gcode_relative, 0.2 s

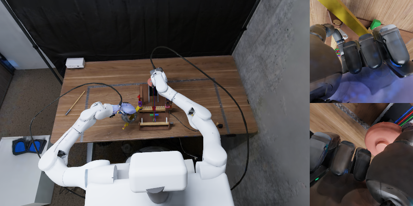R 715 -27 131, -4 -23 -97, -99 13 1, 84, tips -73 -119 236, -71 -217 236, -27 -148 136, -6 -149 133, 15 -156 127. L 400 135 133, -25 -4 -97, 82 -54 -19, 0, tips -45 170 221, -48 175 224, -23 156 128, -5 159 123, 14 165 116. Camera -113 17 1304, 48 -2 -87, -4 -100 0

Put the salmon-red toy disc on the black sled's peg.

T1 G91 G1 X0.2 Y0.1 Z-4.8 A0.0 B0.0 C0.0 S40.9
